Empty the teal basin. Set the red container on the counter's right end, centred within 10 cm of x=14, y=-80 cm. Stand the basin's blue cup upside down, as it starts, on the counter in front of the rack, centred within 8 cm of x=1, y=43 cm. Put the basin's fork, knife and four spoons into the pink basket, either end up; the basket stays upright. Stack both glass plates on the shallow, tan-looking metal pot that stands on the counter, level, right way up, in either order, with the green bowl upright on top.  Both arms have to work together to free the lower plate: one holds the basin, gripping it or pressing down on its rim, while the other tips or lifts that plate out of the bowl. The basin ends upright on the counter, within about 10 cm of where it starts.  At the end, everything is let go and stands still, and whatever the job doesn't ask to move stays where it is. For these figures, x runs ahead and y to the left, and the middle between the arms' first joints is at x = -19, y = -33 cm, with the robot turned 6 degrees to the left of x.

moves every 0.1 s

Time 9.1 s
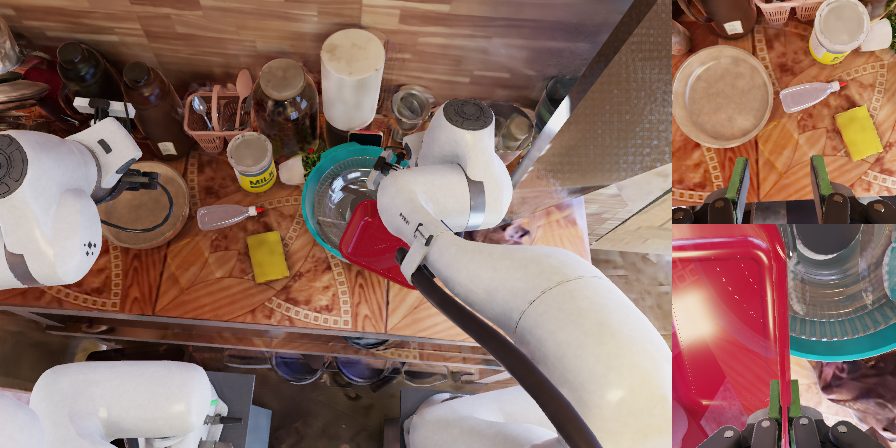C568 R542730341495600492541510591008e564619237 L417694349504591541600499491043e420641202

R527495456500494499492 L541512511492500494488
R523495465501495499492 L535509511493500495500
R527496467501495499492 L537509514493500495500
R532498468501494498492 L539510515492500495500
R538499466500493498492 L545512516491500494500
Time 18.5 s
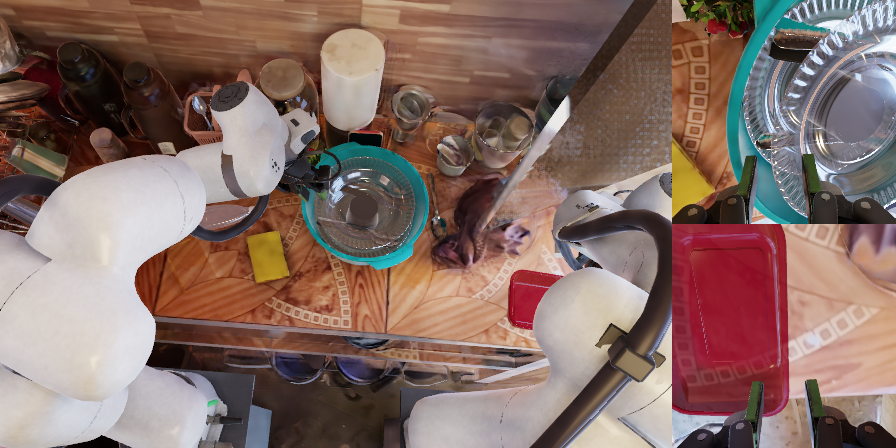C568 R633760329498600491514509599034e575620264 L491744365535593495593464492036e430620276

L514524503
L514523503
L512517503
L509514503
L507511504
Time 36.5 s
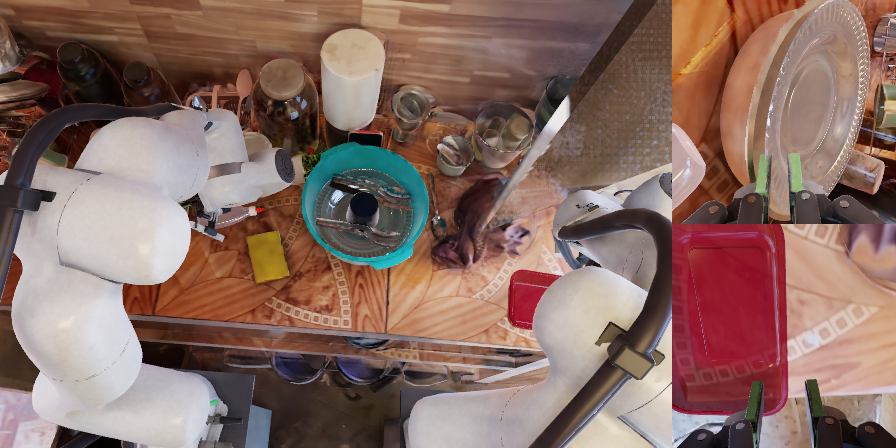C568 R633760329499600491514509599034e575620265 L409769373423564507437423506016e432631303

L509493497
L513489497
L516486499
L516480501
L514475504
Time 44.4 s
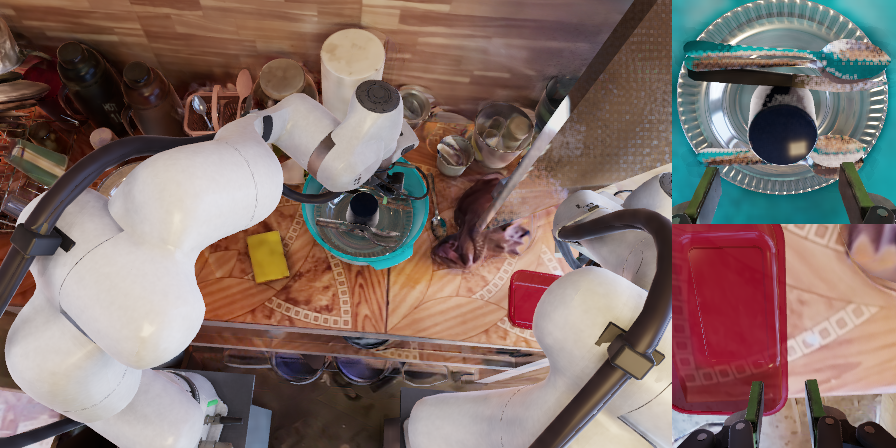C568 R633760329499600491514509599034e575620265 L516743364500600500597500478085e442625287

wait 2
L501509500
L502519501
L502530502
L504536503
L505533504
L505529504
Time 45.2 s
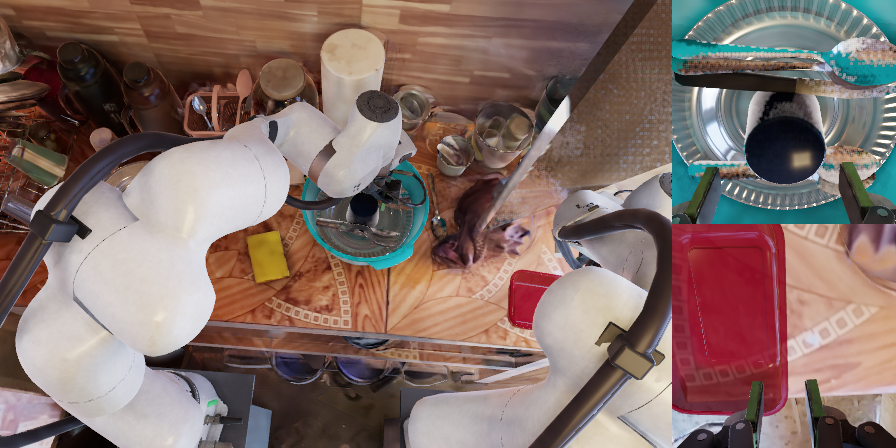C568 R633760329499600491514509599034e575620265 L516751364498600498597501477085e444627291

L505524504
L504520504502500498500
L504516504502500498500
L503514504
L503514503
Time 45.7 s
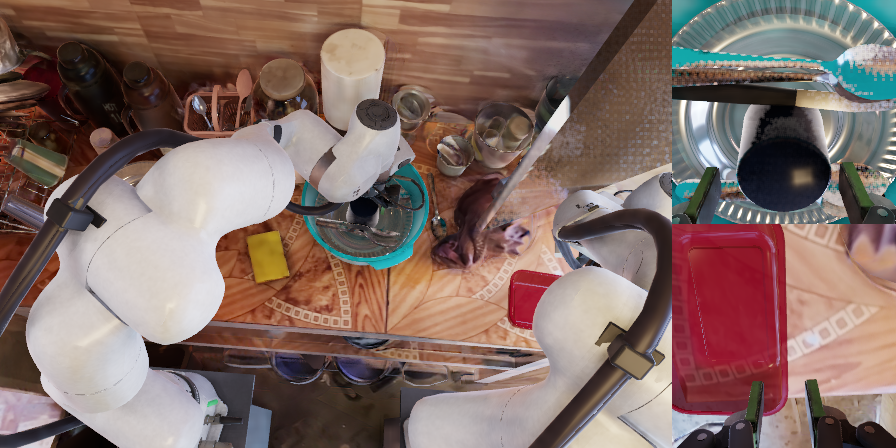C568 R633760329499600491514509599034e575620265 L516757364499600498597501477085e446629294

L503514503
L503514502
L503513503
L503510503
L503508503
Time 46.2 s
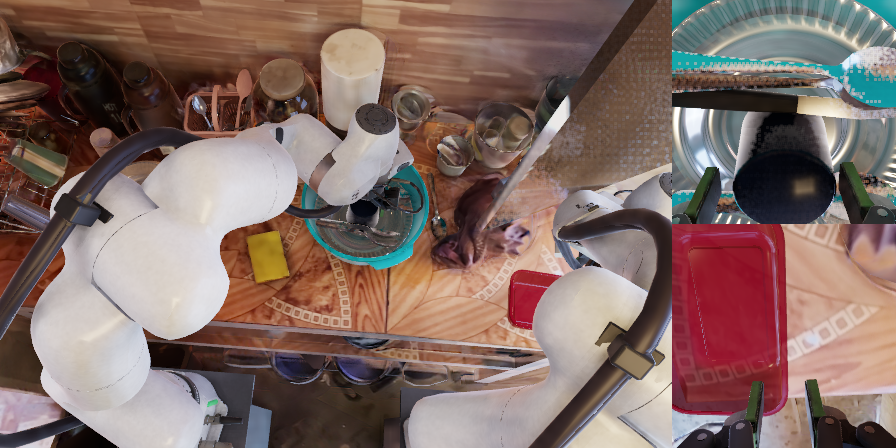C568 R633760329499600491514509599034e575620265 L516760364499600498597501477085e447630295

L503506503
L503505503
L503504503502500498460
L503504502502500499460
L502504501502500499460
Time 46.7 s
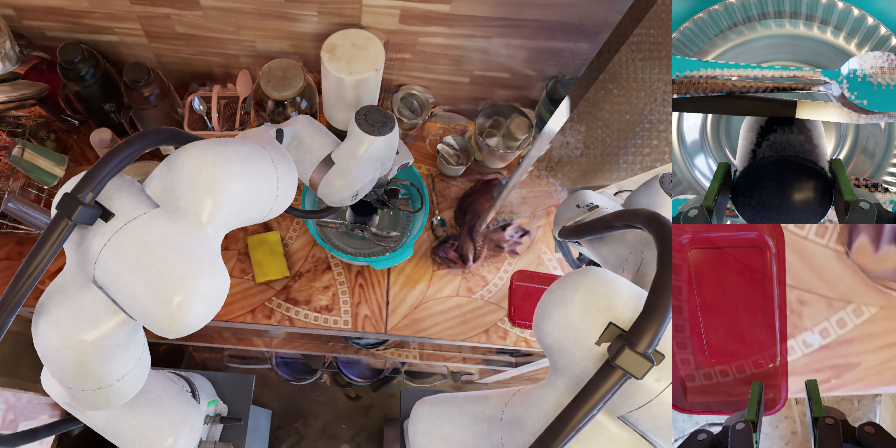C568 R633760329499600491514509599034e575620265 L517761365500600499597500477067e447630295

L502503501501500499460
L501502500501500499460
L500502500500500500460
L500502500500500500460
L500502499
L500502499
L500502499
L500502499
L500502499
L500502499
L500502499
L500502499
L500502499
L500502499
L500502499
L500502499
L500502499
L500502499
L500502499
L500502499
L500502499
L500496499
L500490499
L500484499
L500478499
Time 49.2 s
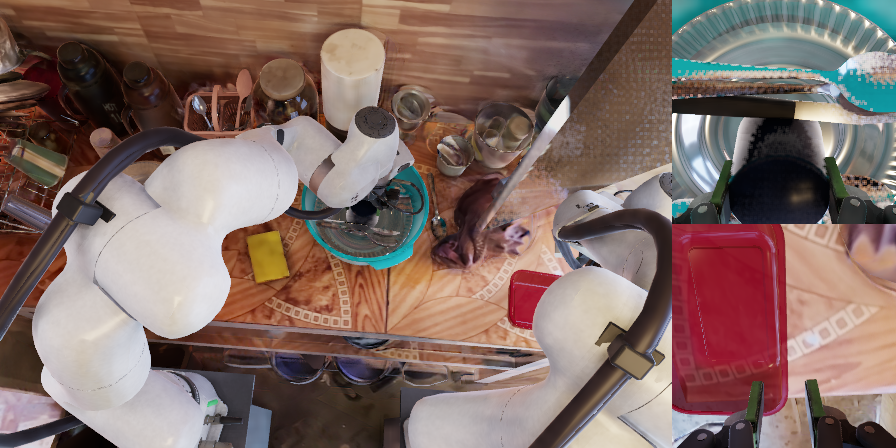C568 R633760329499600491514509599034e575620265 L517761365500600500597500477063e447630295

L500473499
L499468499
L498466498
L498465497
L498464496
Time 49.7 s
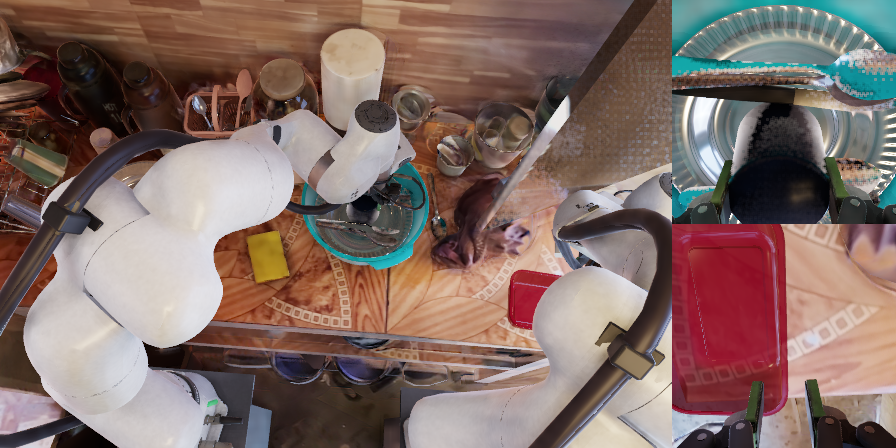C568 R633760329499600491514509599034e575620265 L517755366500600502597500477063e445628293

L499464496
L497455496
L496447496497500500490
L496454495497500500490
R493495498500500500495 L488453494497499499490
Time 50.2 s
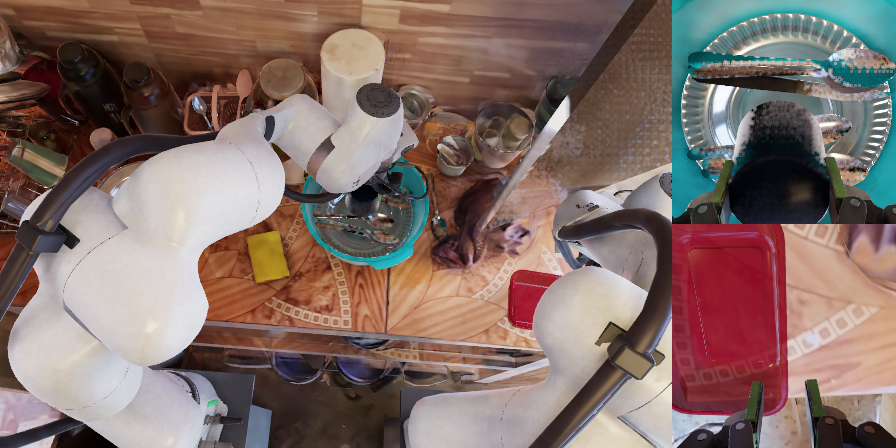C568 R633760329499600491514509599034e574620264 L516743367499600503598501478063e442625287

R486490495500500500495 L480453493496498499490
R481488494 L477456493496498499490
R471482491 L465465491496496499490
R463477488 L456475488496494499490
R457473485 L448483485496493499490
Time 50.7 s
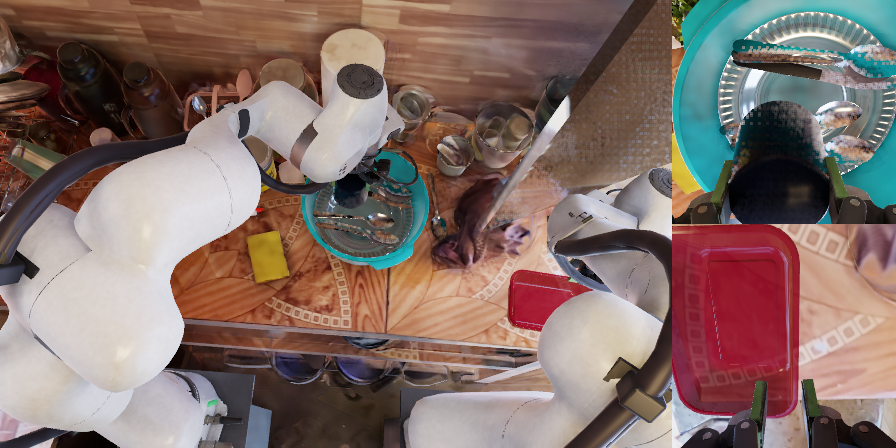C568 R627756327500599488513512598029e574619256 L507734367499600503599501485063e437622280

R464477487503501501500 L457487485496495499490
R462476485503501501500 L457488484497494499490
R461475483503501501500 L457489484497493499490
R457473482 L452490484498492498490
R464478485 L461489486498493498490
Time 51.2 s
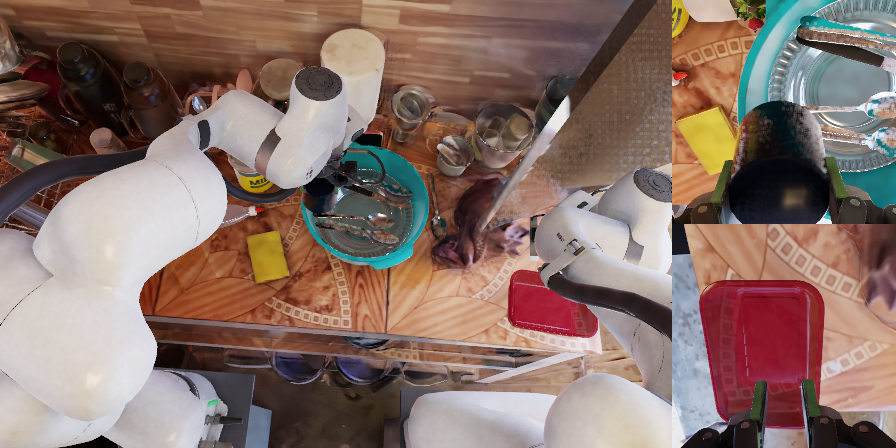C568 R615748323499599489513511599029e572620238 L491734364498600501600502495063e431619273

R463477485503501500500 L460489487499493498490
R461477484 L459489487499492497490
R457476483 L455490487499491497490
R465481486 L463491488499492497490
R463482488503501498500 L462491488499492497490
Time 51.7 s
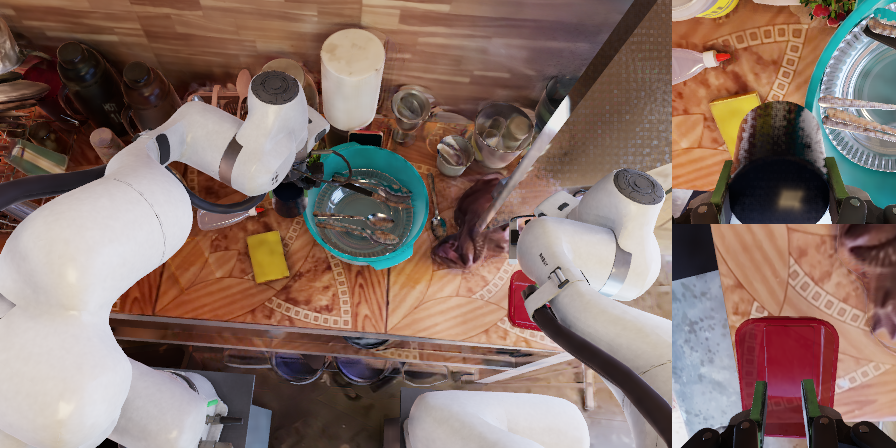C568 R603741319498599490513510599029e570623224 L477734362497600500600502504063e426618266

R461483490503502498500 L461491488500491497490
R455483491503502498500 L456491488500490497490
R462487493503502499500 L464491489500492497490
R458489497503502500500 L463490489500491497490
R453490500503503500500 L461491489500491497490
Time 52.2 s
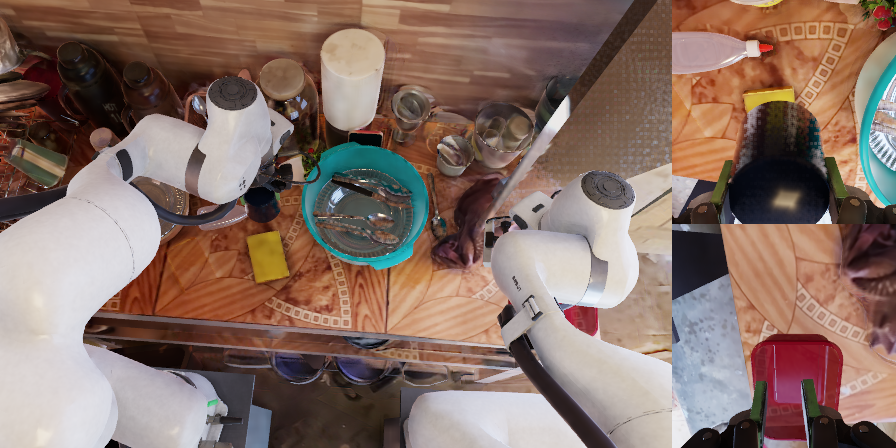C568 R590735317502600492514508599029e567628211 L462734359498600500599502516063e422618258

R447490503503503500500 L456491489500490498490
R456493502503502500500 L464492490500492498490
R456494503503502500500 L462491490500491498490
R455495504503502501500 L460491490501491498490
R450494507503503501500 L454492490501490499490
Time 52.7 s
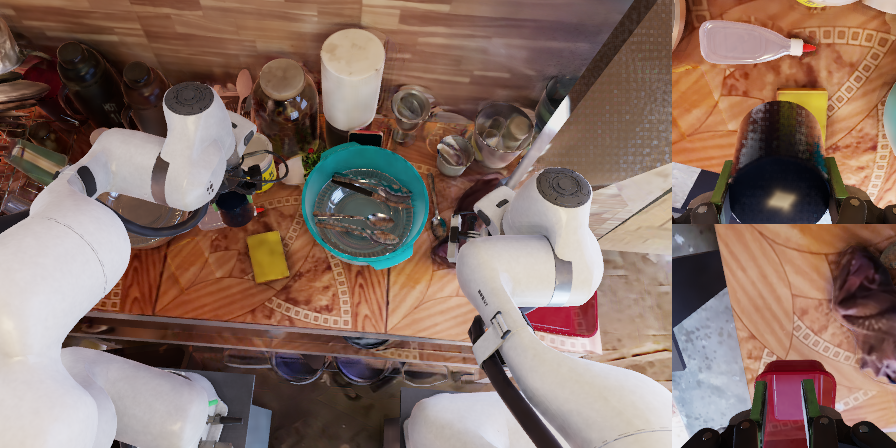C568 R577732319503600495515504599029e568630207 L449734357499600499596501527063e419618252

R458496505502502501500 L462492491501492499490
R458498508502503501500e512499503 L460492491501492500490
R458500512502503502500e512495510 L458492491501492500490
R453501517503503503500 L452492491501491500490
R461501517503502503500 L460492492500493500490
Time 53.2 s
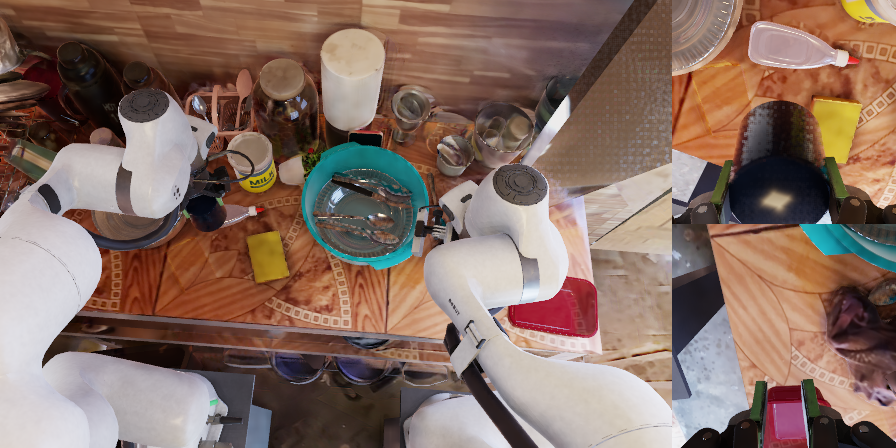C568 R561730322503600498517501599029e572630209 L432734354500600500591500540063e417619246

R463505523502503504500 L459491491500493500490
R463507528502503505500 L457492491500492500490
R460510533501503506500 L452492490500491500490
R466509528500503505500 L460492490500493500490
R467512531500503505500 L459492490500493500490
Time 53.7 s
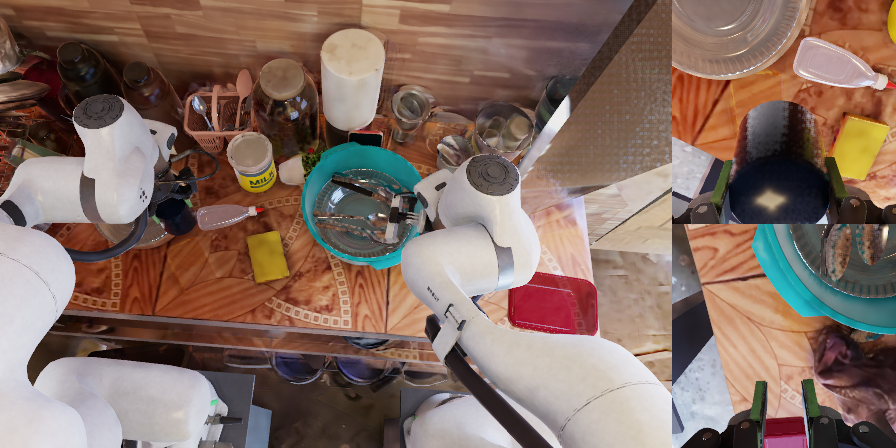C568 R549731329498600501518499598029e573626217 L418735352500600500586500552063e417620243

R467514535500503506500 L458492489500493500490
R464516539501503507500 L453492489500492500490
R471514532500502506500 L461492490500494500490
R471516534500502506500 L460492490500494500490
R470516536500503507500 L458492490500494500490
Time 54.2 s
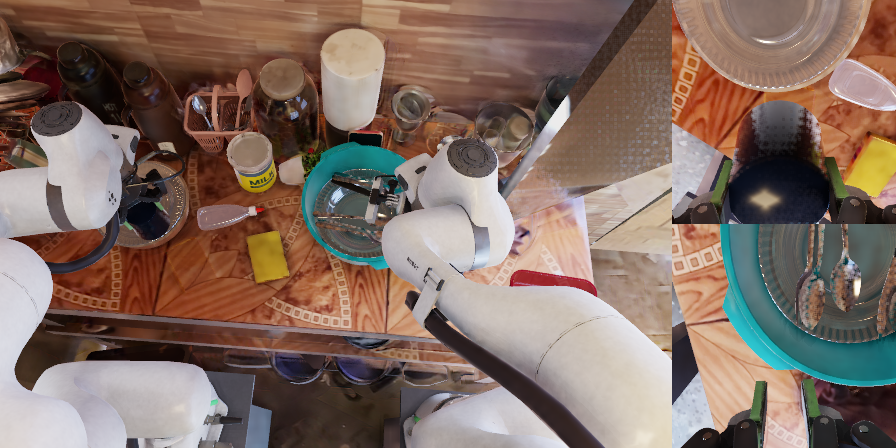C568 R539735338492600503519499598029e570621230 L405735350500600500580500560063e417620241

R466517540501503508500 L452492490499492500490
R473515533501502507500 L460492492500494500490
R474516533501501507500 L459492493500494500490
R475516533501501507500 L457492494500493500490
R473515535501501507500 L451492495500492500490
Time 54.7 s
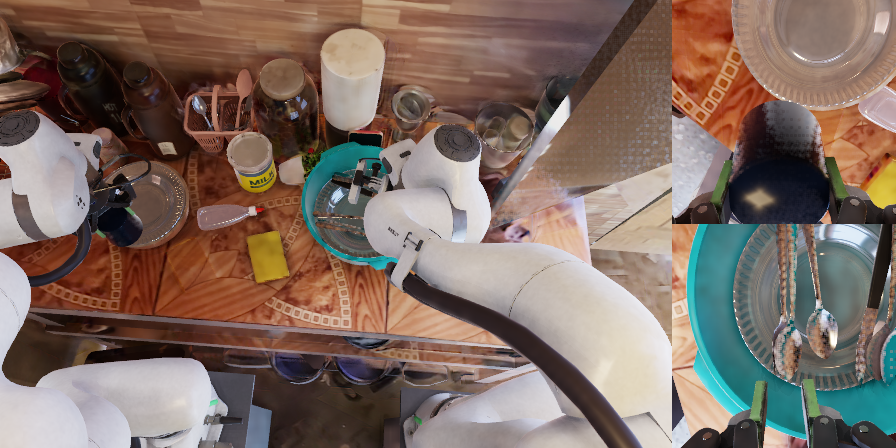C568 R528739349483598504522500598029e567618245 L389735346500600501571499570063e418620240

R479513530501500506500 L458492496499494500490
R483512526501500504500 L456492497499494500490
R486511522501500504500 L454493498499494501490
R487510520501500504500 L449494497499493501490
R489508517501500503500 L457494498499494501490
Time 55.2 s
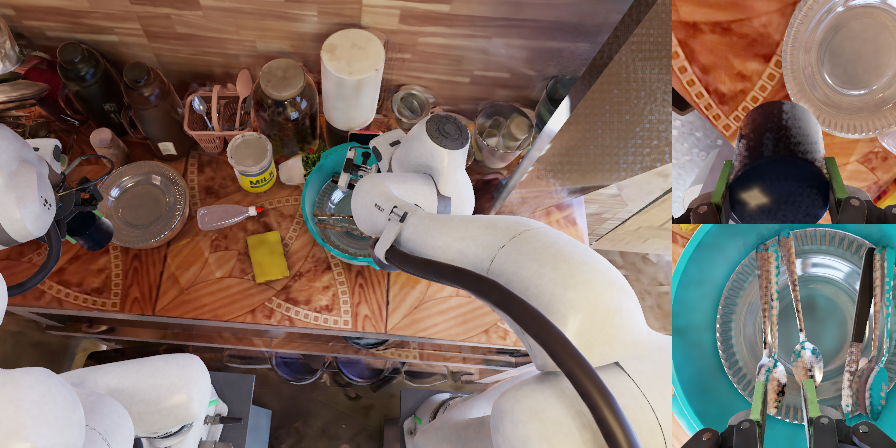C568 R522742355478598504522501598029e563618254 L374735343500600501563499578063e417620242

R493507513 L455494497499494500490
R496506510 L453494498499494500490
R497505507 L448494497498493500490
R498504506 L456494497498494500490
R498503506 L455494497498494500490
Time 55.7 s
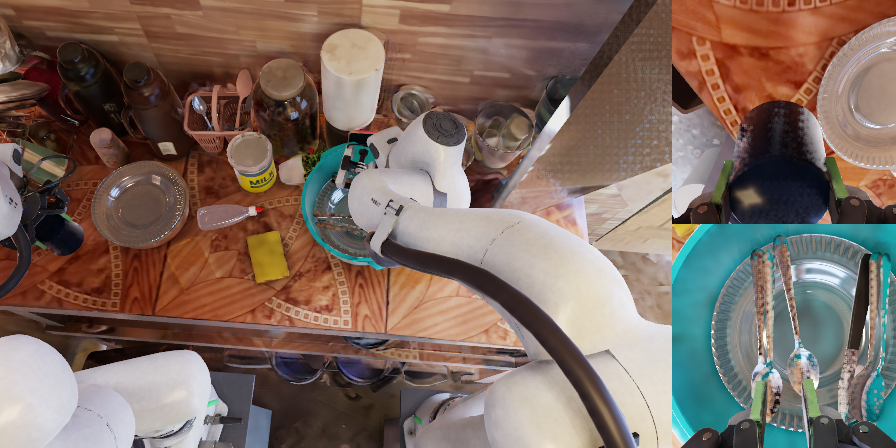C568 R521742357478597504522501598029e562618256 L360736341500600501554499584063e415619247

R498503506 L453495498499494500490
R498503504 L448494497499493500490
R498503503 L457494498499494500490
R499502502 L456496498499495499490
L455498499499495499490
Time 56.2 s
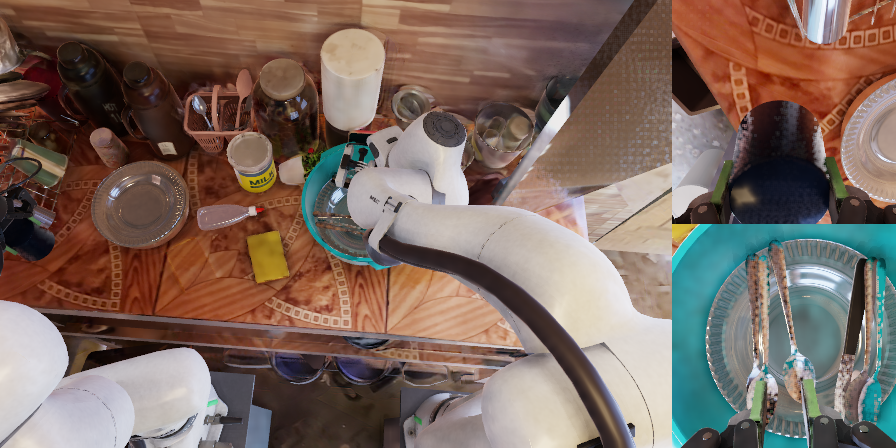C568 R521743358477597505522500597029e561618258 L345736338498600500545501589063e413618254

L451499499500494498490
L460499500500495498490
L460504501500496498490
L459508503500497498490
L455512503500498498490
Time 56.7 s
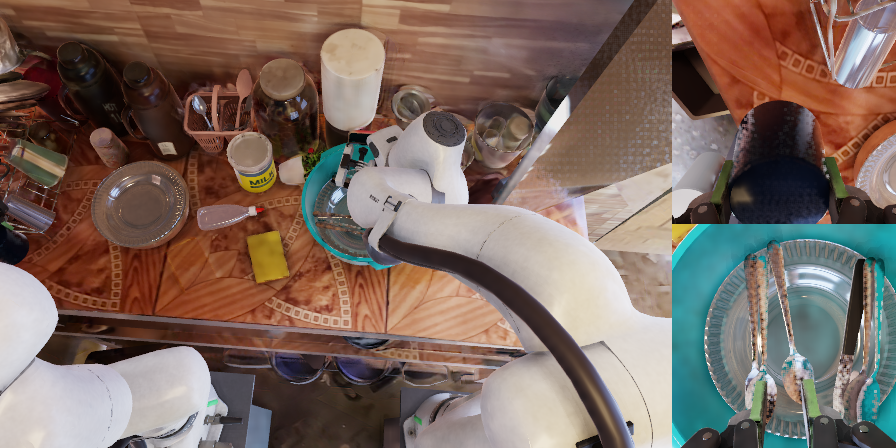C568 R521743359477597505522500597029e561618258 L330739336498600500538501592063e409619263

L462510503
L463515503
L463519504
L460524504
L468518504
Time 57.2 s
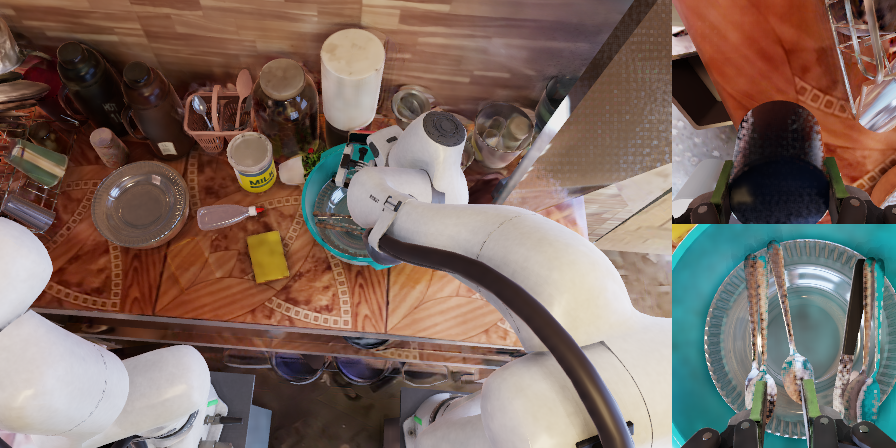C568 R521743359477597505522500597029e561618258 L318747335498600499537501593063e403621276

L472524504
L475529506
L481522506502501497490
L485528506502501497490
L490533507502501497490
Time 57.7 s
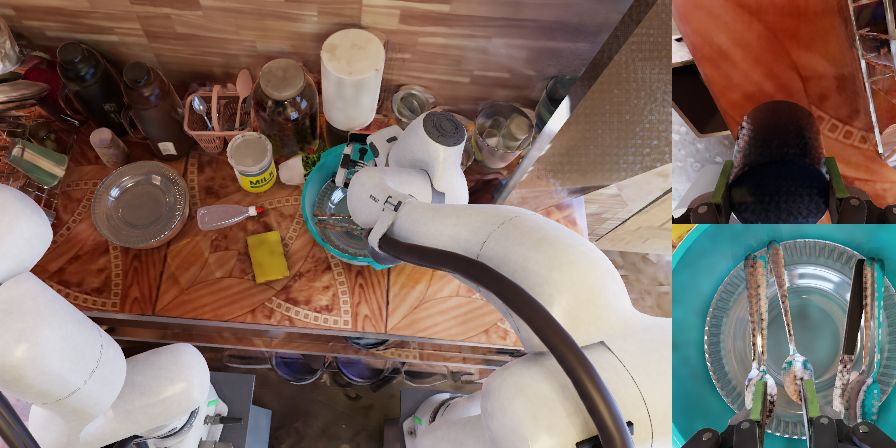C568 R521743359477597505522500597029e561618258 L311758334498600498536502593063e398626287

L493538508502502498490
L495543508502502498490
L496537508502502497490
L497530507502501497490
L496520508502501497490
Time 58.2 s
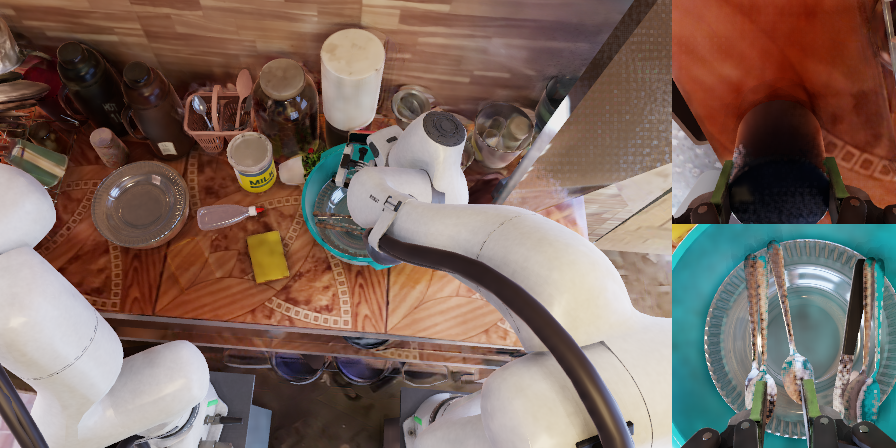C568 R521743359477597505522500597029e561618258 L311773333498600497537504593063e394632297

L496514509503501497490
L496507510504501497490
L497502509504501497490
L498500508503501497490
L499500508503501497490
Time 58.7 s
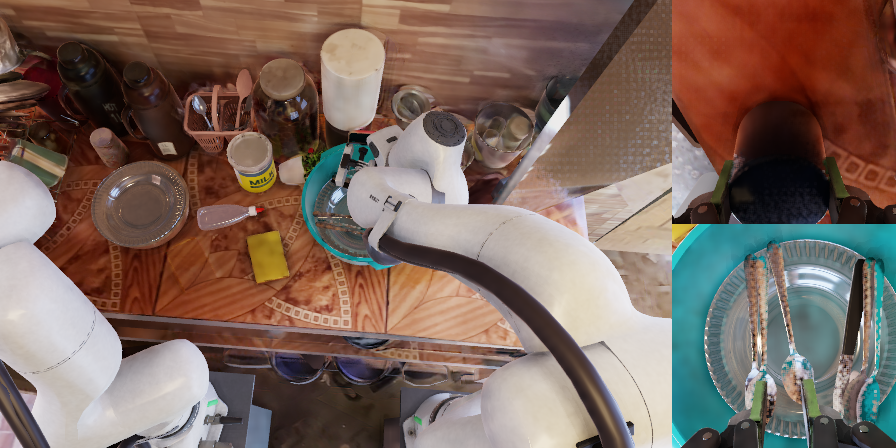C568 R521743359477597505522500597029e561618258 L310776333498600497537503593063e392634299

L499500508503501497522
L499500508503501497522
L499500507502501497522
L500499504501501498514
L501499502501500498505
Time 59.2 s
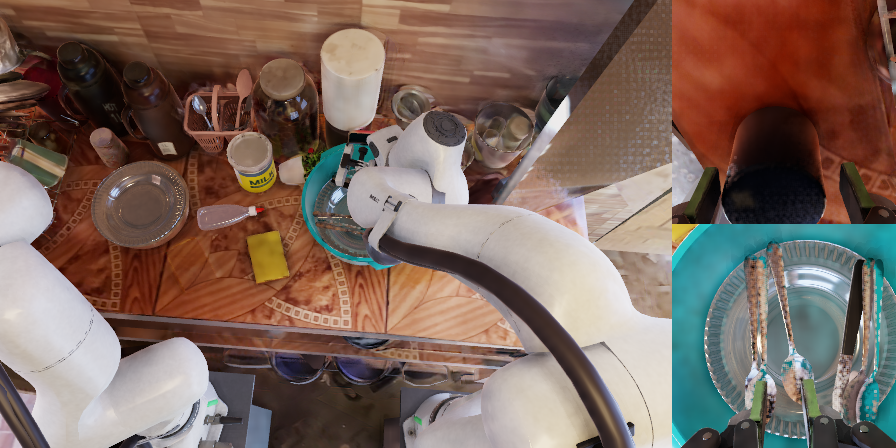C568 R520743359477597505522500597029e561618258 L310776335499600500538501593085e391634299

L502499501
L502499500
L502499499
L501499499
hold
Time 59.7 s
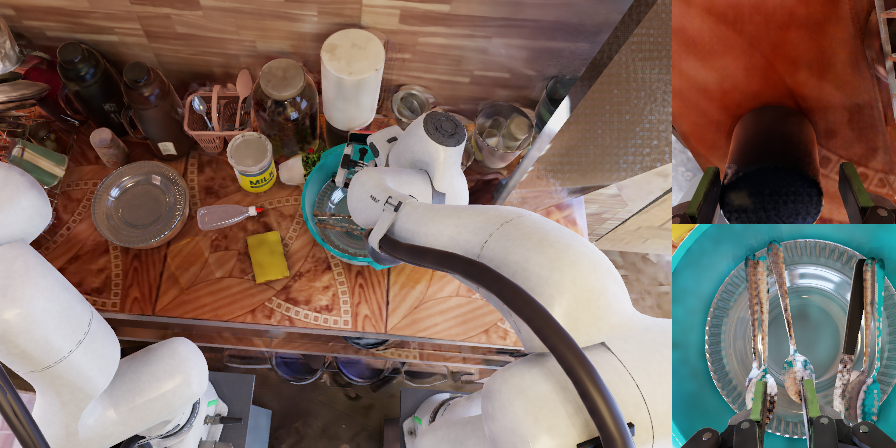C568 R521743358477597505522500597029e561618258 L310776336500600500538500593084e391634298

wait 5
L501489500
L501479500
L501466500
L502456499
L505449500
L509446501
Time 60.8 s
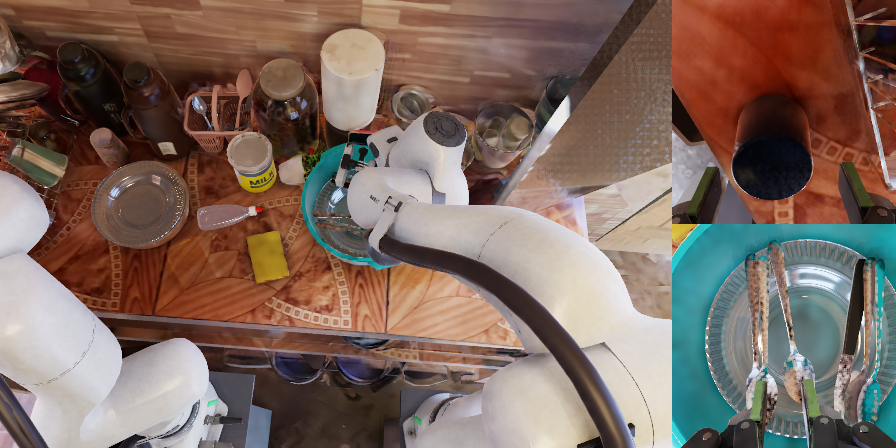C568 R521743358477597505522500597029e561618258 L309764336501600502538498592084e394630293

L510457501
L511458502
L512459501
L513458502497499501500
L510468501
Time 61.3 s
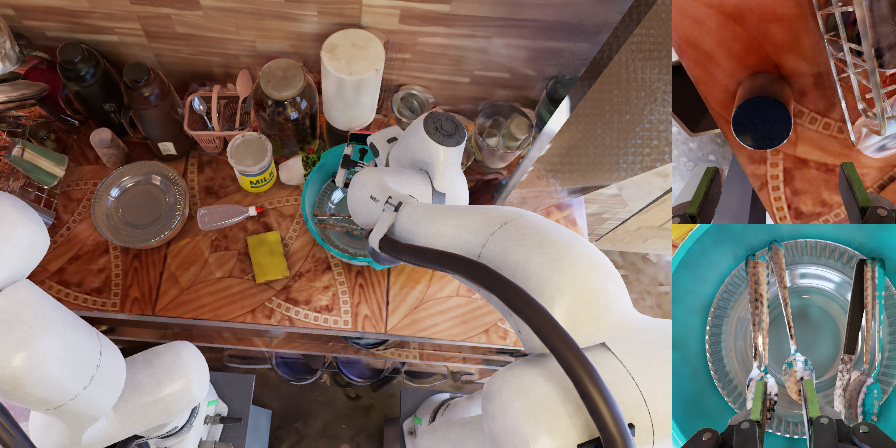C568 R521743358477597505522500597029e561618258 L312750338501600502539498592084e399625284

L509470501
L507475500498499502500
L506477500498499502500
L506478500498499502500
L505481500497499502500
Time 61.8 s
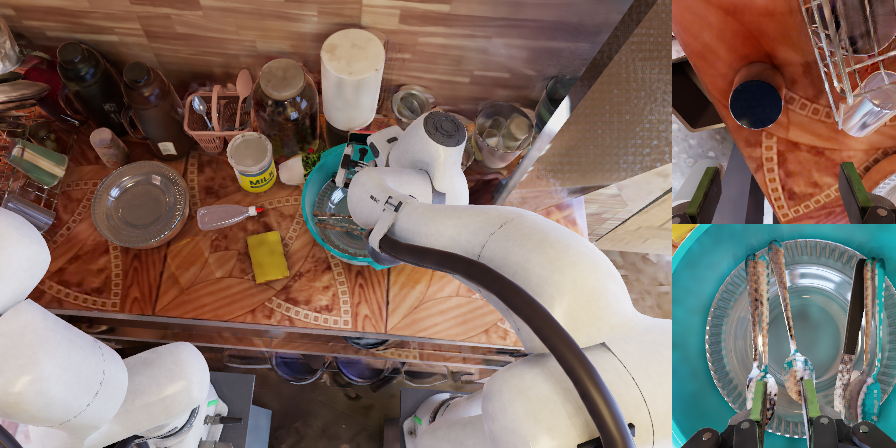C568 R521743358477597505522500597029e561618258 L314740339502600502539497592084e402622278

L504486499497499502500
L503489500497499502500
L503490500497498502500
L503490500497498502500
L503489500498499502500
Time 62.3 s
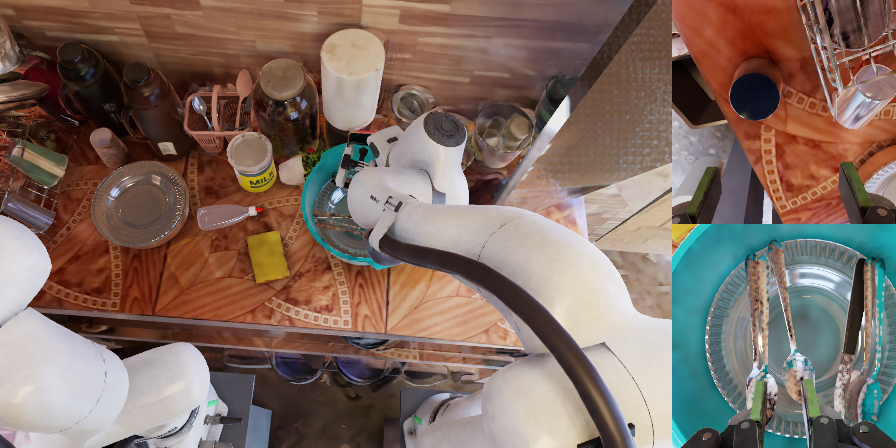C568 R521743358477597505522500597029e562618258 L315736340502600502539498592084e403621275

L502489500
L502491499498499502500
L501494499497499502500
L501497499497499502500
L501498499497499502500
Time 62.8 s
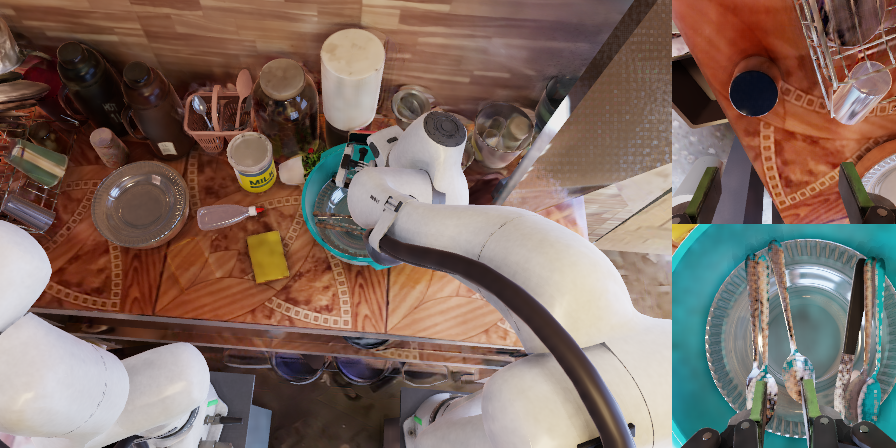C568 R521743358477597505522500597029e562618258 L316734340502600502539497592084e404621274

L501499499497499502500
L500499499497498502500
hold
hold
hold
